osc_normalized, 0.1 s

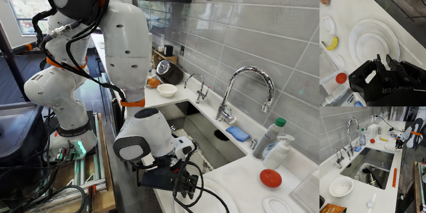R 351 -399 221, 33 -38 -86, -59 63 -51, 25. Camera 132 -616 787, 32 76 -57, 93 -36 5

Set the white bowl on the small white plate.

[0.000, 0.000, 0.000, 0.000, 0.000, 0.000, 0.45]
